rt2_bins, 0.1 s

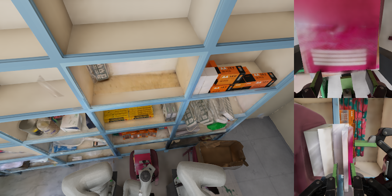R 39 -11 -305, 98 19 -9, 8 2 100, 27. L 62 -5 -284, 13 0 -99, 9 -100 2, 88. Camera -108 5 1156, 55 -3 -83, -4 -100 1

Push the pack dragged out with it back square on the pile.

0 128 128 127 128 128 128 179 126 128 126 128 128 128 0
